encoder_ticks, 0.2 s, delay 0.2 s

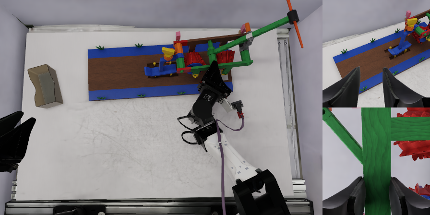R joints 25 118 65 48 58 90, 536 -194 173, 84 -54 -3, -7 -4 -100, 28. L joints 10 67 89 -28 36 -2, 340 264 444, 89 -44 -9, -43 -90 9, 23. Camera 310 -6 841, 13 -1 -99, 0 -100 1
2329,3396,2788,2597,2711,3067,28,2160,2816,3062,1732,2455,2027,23

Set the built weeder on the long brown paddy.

2328,3410,2788,2651,2730,3071,0,2160,2816,3062,1732,2455,2027,24
